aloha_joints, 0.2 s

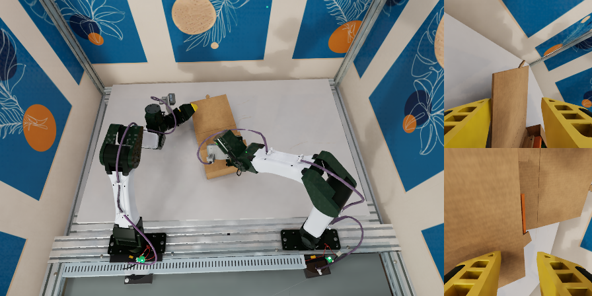R joints 49 96 61 -16 27 -59, 334 -38 106, 69 11 -71, 70 10 70, 36. L joints -8 127 65 53 44 -51, 516 119 106, 61 -78 -12, -35 -40 84, 51. Camera -170 -9 956, 50 1 -86, -2 -100 -2
[-0.132, 2.213, 1.128, 0.929, 0.769, -0.897, 0.54, 0.859, 1.684, 1.059, -0.283, 0.464, -1.030, 0.39]

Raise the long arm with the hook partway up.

[-0.152, 2.268, 1.181, 0.902, 0.751, -0.926, 0.54, 0.846, 1.714, 1.010, -0.234, 0.437, -1.049, 0.38]
